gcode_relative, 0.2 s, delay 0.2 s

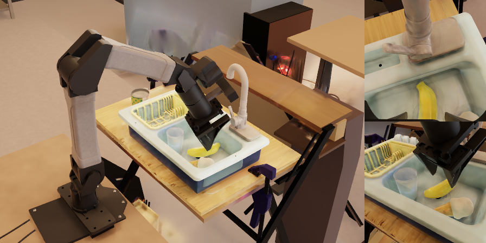R 349 -50 72, 46 -16 -87, -33 -94 0, 59. Camera -317 -825 826, 50 66 -56, 80 -61 0

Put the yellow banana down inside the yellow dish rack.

G91 G1 X0.6 Y-0.5 Z-1.4 A0.2 B0.1 C0.1 S60.2
